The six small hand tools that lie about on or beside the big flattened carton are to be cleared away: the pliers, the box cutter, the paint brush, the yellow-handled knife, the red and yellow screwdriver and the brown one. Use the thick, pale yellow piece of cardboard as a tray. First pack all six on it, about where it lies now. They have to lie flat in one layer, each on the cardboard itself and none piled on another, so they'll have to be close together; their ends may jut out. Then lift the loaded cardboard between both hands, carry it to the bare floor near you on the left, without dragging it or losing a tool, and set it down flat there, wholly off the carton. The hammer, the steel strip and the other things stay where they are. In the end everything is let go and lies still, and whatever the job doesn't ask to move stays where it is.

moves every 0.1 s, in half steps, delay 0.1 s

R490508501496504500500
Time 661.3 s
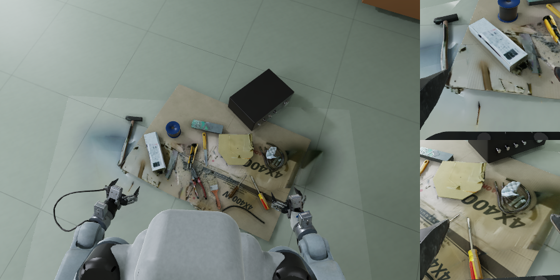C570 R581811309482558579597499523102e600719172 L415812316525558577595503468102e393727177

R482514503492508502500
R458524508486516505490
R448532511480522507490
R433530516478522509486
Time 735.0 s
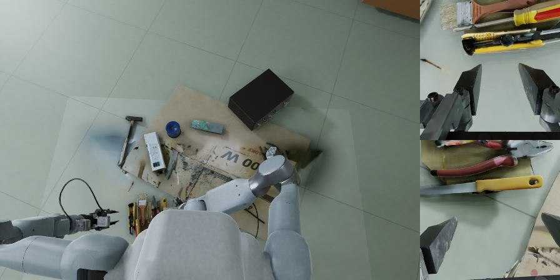C570 R458847286461592509492487599088e563733304 L396846281552583522504524403044e355696248

L498500500500500500540
L498500500500500500538
L498500500500500500523
L500500500500500500511
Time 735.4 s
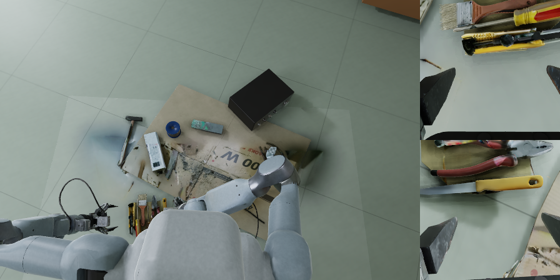C570 R458847286461592509492487599088e563733304 L396846281552583522504524403094e355696248

hold
hold
hold
hold
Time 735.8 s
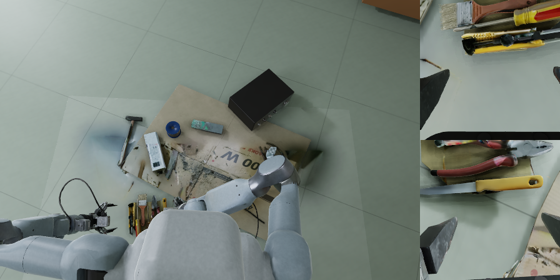C570 R458847286461592509492487599088e563733304 L396846281552583522504524403100e355696248

hold
hold
hold
hold
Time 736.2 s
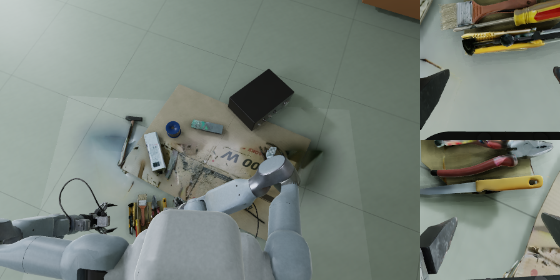C570 R458847286461592509492487599088e563733304 L396846281552583522504524403100e355696248

hold
hold
hold
hold
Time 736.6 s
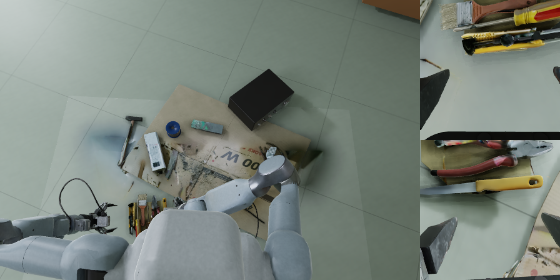C570 R458847286461592509492487599088e563733304 L396846281552583522504524403100e355696248

hold
hold
hold
hold
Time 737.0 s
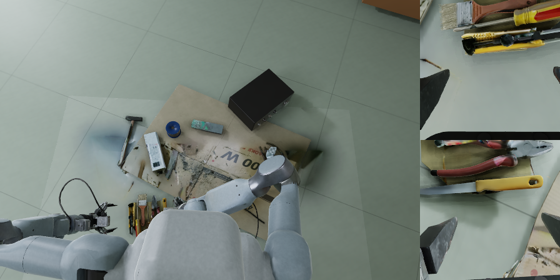C570 R458847286461592509492487599088e563733304 L396846281552583522504524403100e355696248

done
